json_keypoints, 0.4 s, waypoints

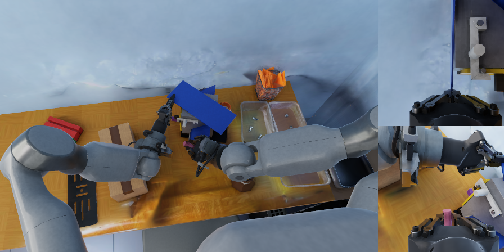R 461 -4 107, 51 41 -75, 81 -52 27, 17. L 636 24 174, 90 -45 -1, 0 1 -100, 3. Camera 103 34 990, 44 -6 -90, -13 -99 0
{"right": {"points": [399.3, -53.4, 197.2, 445.9, 5.5, 101.8, 475.6, -13.4, 111.7]}, "left": {"points": [528.1, 77.5, 175.1, 635.5, 24.1, 162.9, 635.6, 24.0, 185.7]}}

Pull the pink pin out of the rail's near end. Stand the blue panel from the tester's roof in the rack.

{"right": {"points": [401.2, -49.4, 201.9, 454.6, 5.2, 108.8, 470.9, -5.2, 114.2]}, "left": {"points": [527.1, 77.7, 185.4, 634.6, 24.5, 174.3, 634.7, 24.3, 194.3]}}
